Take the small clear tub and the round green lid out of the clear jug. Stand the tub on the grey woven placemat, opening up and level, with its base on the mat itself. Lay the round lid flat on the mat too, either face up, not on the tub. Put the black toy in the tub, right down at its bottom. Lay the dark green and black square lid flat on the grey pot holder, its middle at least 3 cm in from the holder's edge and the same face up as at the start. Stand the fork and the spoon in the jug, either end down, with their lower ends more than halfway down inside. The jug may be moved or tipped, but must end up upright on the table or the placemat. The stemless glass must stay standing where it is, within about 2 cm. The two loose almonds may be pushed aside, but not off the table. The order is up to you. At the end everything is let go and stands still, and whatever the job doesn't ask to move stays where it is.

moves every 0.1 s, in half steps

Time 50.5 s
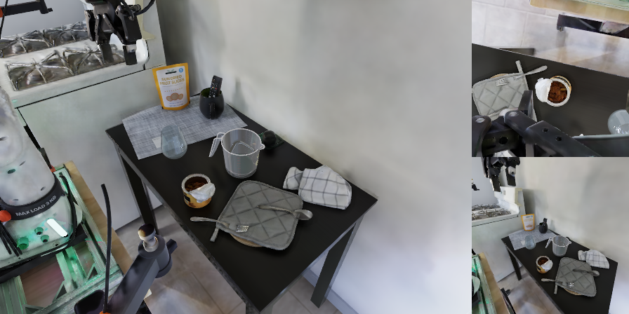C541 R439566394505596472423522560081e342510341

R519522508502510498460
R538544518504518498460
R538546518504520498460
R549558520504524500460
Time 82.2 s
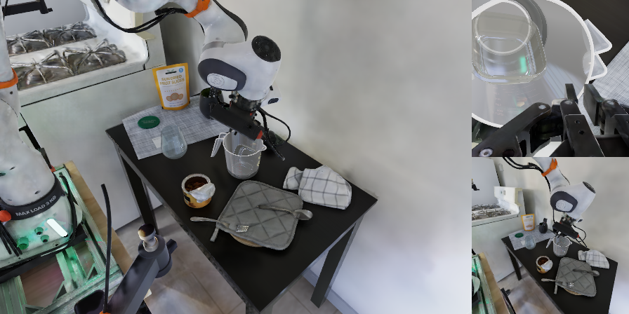C541 R497639438480590539414465538014e418509385

R512508484499548508511
R514506482497554508500
R512504480497556508500
R510502481497558510500
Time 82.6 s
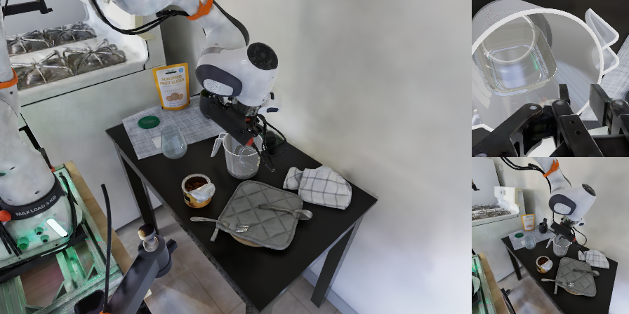C541 R500641436486589543428461558022e418509385

R508498481499558510500
R506496481499560508500
R506494479499560508500
R504494481497558508500
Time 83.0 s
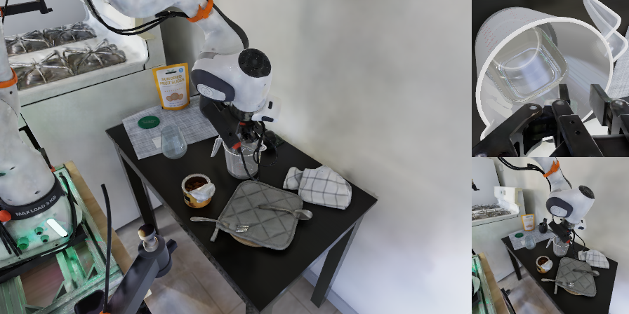C541 R502641435493589546446458573022e417509384

R502494484497558508500
R502494486497558508500
R501496488497558508500
R499498490499558510500
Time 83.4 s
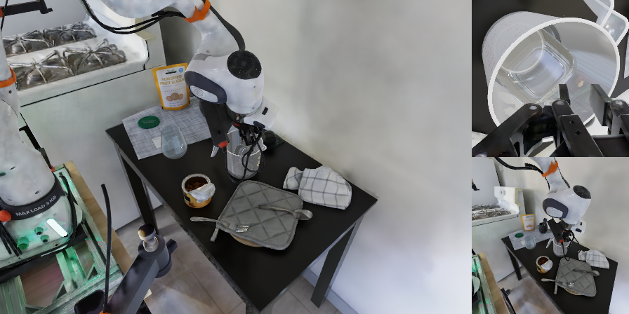C541 R504641433503589546474456586022e415508384

R499500490499558510500
R499502490499558510500
R499504490497558508500
R499504492497558508500
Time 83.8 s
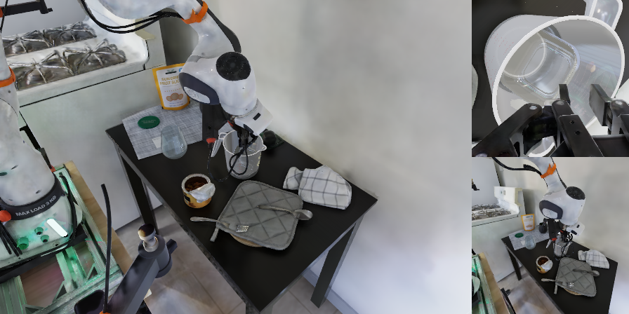C541 R506643432510589544501456590022e415508385

R497506494497558508500
R498506496497558510500
R498508496499558510500
R498510498499554508500
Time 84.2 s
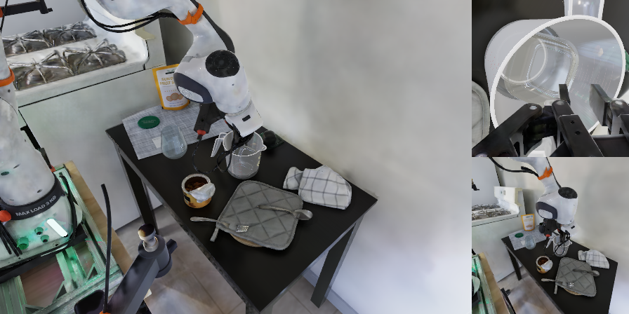C541 R506644432517590540527457586022e414508387

R500512496499550506500
R500514496497542506500
R500514496497536506500
R500514496496530504500
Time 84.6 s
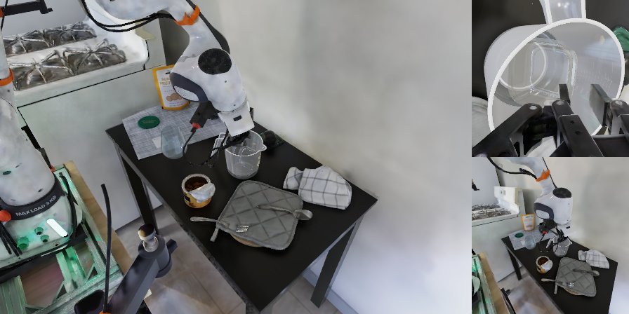C541 R506645433522591537545458578022e413508389

R501512494496524502500
R499510494496520502500
R499510494496516500500
R499508494496514500500
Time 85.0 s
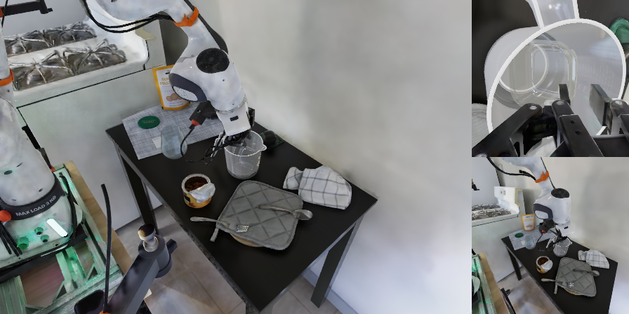C541 R506645433523591535552458574022e414508390

R499508494496512500500
R499508494496508500500
R499506492496506500500
R499506492
